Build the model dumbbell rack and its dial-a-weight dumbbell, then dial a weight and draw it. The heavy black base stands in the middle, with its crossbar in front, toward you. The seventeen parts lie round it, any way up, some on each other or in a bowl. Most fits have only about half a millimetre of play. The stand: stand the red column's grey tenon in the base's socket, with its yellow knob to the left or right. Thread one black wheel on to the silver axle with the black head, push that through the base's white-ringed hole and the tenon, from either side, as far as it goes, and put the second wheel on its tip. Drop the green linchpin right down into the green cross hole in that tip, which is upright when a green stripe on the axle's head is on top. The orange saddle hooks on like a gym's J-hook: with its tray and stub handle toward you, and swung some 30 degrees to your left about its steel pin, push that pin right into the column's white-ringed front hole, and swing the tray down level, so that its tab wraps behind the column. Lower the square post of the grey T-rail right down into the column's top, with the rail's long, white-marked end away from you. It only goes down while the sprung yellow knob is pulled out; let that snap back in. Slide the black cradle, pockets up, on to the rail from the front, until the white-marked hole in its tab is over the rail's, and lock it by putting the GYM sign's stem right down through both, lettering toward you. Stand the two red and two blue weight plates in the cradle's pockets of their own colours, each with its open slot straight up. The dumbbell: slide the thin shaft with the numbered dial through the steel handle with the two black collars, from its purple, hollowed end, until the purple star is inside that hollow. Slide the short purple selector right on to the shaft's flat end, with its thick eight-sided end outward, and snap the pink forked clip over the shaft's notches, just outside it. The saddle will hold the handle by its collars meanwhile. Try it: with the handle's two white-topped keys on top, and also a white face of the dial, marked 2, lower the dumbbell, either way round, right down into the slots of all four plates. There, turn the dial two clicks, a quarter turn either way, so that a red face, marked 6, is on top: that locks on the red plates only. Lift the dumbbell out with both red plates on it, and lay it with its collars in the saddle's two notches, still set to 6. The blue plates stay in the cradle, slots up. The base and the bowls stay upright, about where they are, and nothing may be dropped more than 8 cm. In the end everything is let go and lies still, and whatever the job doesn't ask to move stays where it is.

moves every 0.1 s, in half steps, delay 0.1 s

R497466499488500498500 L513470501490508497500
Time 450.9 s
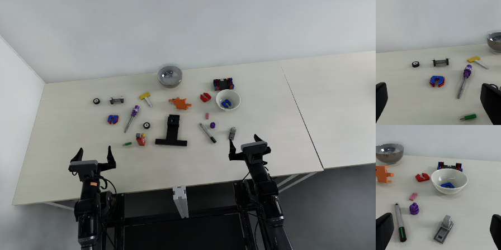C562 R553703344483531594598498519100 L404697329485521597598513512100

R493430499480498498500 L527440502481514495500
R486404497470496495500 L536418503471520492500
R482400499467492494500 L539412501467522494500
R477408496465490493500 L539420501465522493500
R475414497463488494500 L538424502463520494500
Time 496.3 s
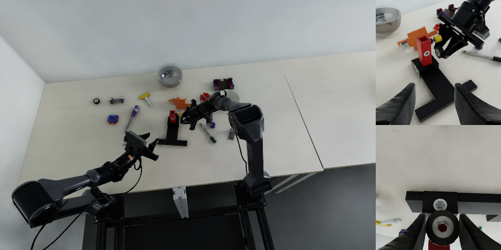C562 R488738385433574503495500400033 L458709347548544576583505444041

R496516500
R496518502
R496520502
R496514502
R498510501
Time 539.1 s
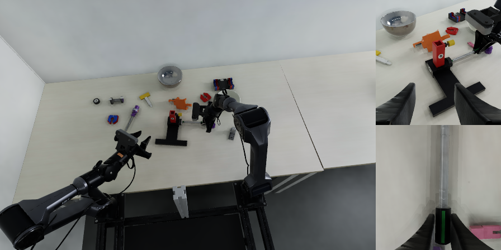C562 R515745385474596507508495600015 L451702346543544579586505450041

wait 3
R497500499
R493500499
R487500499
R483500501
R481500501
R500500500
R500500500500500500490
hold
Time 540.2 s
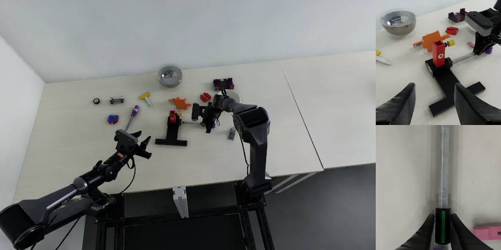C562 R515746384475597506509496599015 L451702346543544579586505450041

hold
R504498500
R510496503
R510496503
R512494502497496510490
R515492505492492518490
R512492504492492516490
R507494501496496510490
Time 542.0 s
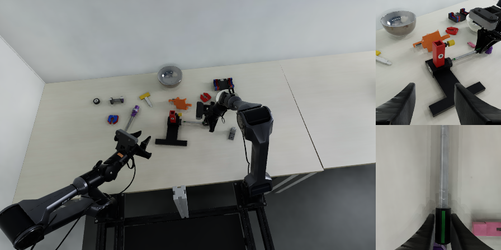C562 R517745384466594502506500600015 L451702346543544579586505450041

hold
R494498500
R487498499
R487498499
R487500499
R486500497
R486502497
R486502497
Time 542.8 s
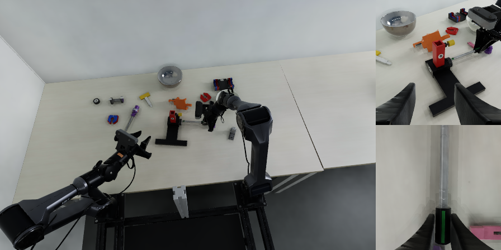C562 R516744385466594503506499600015 L451702346543544579586505450041

R487502499
R487502499
R487504499
R487504499
R488504498
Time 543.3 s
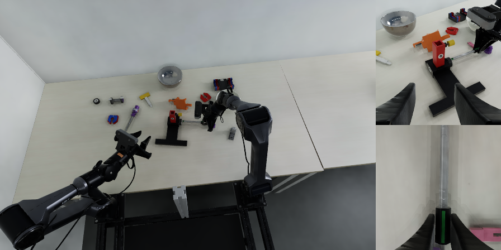C562 R515744385466594502506500600015 L451702346543544579586505450041

R488502498
R488502496
R488502498
R488502498
R488502498
R488502498
R495502498
R501500497
R506500498500496500490
R507502497
R510504498
R509504496
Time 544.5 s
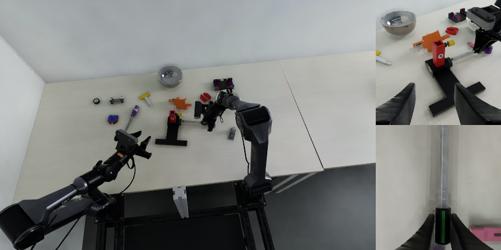C562 R515745385467594502507500600015 L451702346543544579586505450041

R509504496
R507502497
R507502497
R509502496
R509504496
R507502497
R505502496
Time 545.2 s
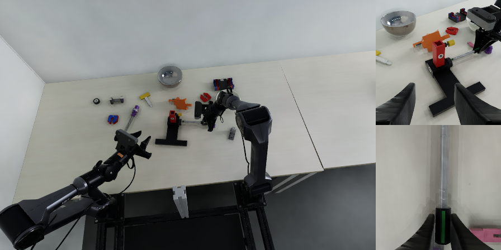C562 R515745385466594502505499600015 L451702346543544579586505450041

R507502495
R505502496
R506502498
R504500498
hold
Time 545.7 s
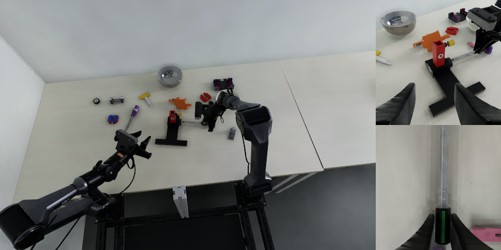C562 R516745385466594502505500600015 L451702346543544579586505450041

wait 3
R496500502502502499490
R494502500
R489502500
R488500503
R487500505
R485498506
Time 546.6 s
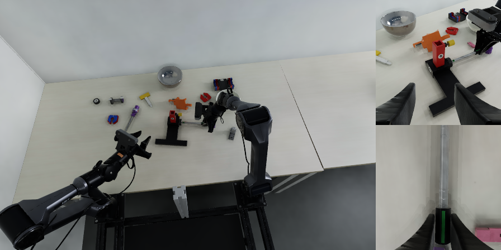C562 R515745384466594501506501600015 L451702346543544579586505450041

R483498507
R482496508503500501490
R482496508
R481494512
R481494512
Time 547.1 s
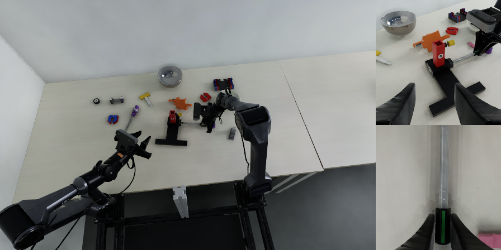C562 R514745383466594500506502600015 L451702346543544579586505450041

R479494513
R479496511
R478498509
R478498509
R473496509
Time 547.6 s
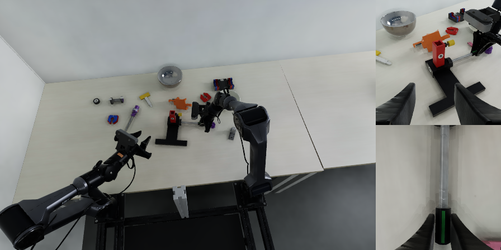C562 R511745384466594501507502600015 L451702346543544579586505450041

R478496509
R477496507
R475496508
R479498507
R477498507
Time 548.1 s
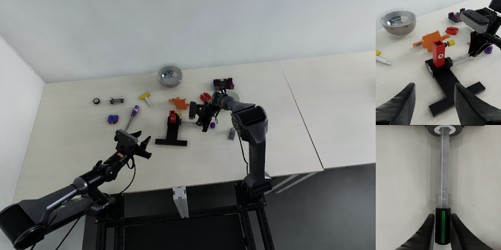C562 R508745384466594501507501600015 L451702346543544579586505450041

R476496505
R479496507
R479496507
R474496506
R479498507
